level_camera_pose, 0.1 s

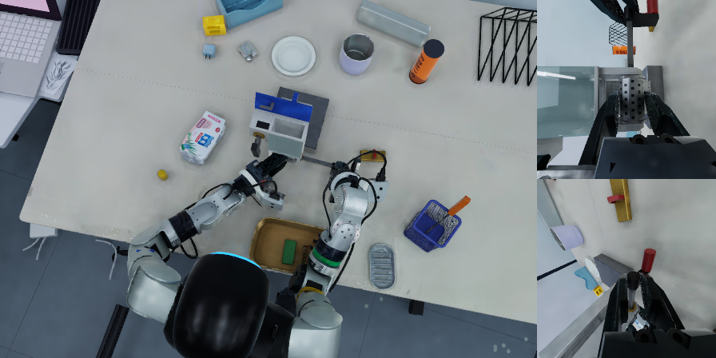R 151 1055 339, -2 76 65, -22 63 -75, 16. L 35 1057 367, 78 5 63, -2 100 -5, 31. Camera 1130, 0 96 28, 100 0 0
R538764335498576565478563425016 L509764342578505563498600495031

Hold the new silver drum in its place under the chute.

R536764335498576565479563425010 L509764342578505563498600495018
